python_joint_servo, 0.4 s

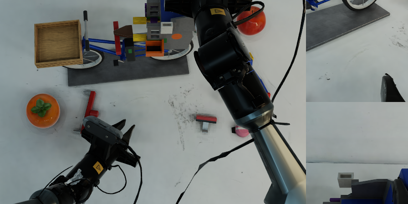R joints 30 114 -125 -32 49 35, 535 -87 362, 89 5 -46, 5 -100 -2, 14. L joints -37 102 -31 -11 -40 -1, 342 60 78, 76 -45 -47, -48 -87 6, 19. Camera 96 -8 934, 34 1 -94, 2 -100 0
right.servo_j([0.518, 1.987, -2.184, -0.566, 0.854, 0.615])
right.gripper.move(0.014)
left.servo_j([-0.654, 1.774, -0.549, -0.186, -0.693, -0.011])
left.gripper.move(0.019)

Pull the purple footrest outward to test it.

right.servo_j([0.523, 1.998, -2.184, -0.559, 0.896, 0.598])
right.gripper.move(0.000)
left.gripper.move(0.020)
